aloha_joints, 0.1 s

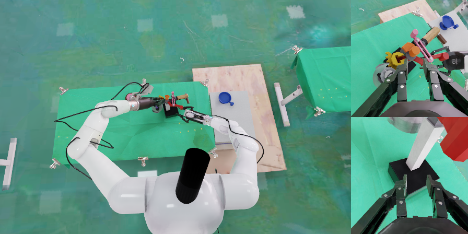R joints 65 -65 -75 30 -17 -42 -53, 514 -11 106, 46 73 -50, 89 -37 28, 38. L joints -87 44 62 -77 83 54 -79, 531 102 283, 40 -58 -71, -52 -78 34, 30. Camera 55 30 1415, 30 -1 -95, -3 -100 0
[-1.520, 0.760, 1.078, -1.337, 1.452, 0.949, -1.383, 0.31, 1.127, -1.127, -1.316, 0.523, -0.302, -0.731, -0.922, 0.39]

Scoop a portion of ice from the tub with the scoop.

[-1.534, 0.783, 1.087, -1.332, 1.476, 0.958, -1.318, 0.31, 1.127, -1.166, -1.304, 0.467, -0.297, -0.757, -0.935, 0.40]
